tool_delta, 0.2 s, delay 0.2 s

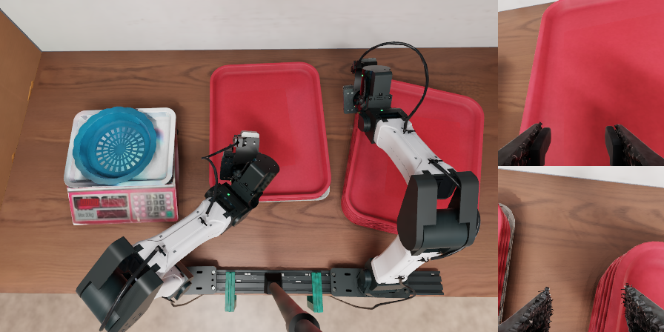R 290 773 475, 12 67 74, 98 -19 1, 43. L -42 764 297, -11 53 84, 98 20 0, 35. Camera 916, -2 95 31, 100 2 0

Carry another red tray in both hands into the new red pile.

R531438508501502500500 L496443510500500498501
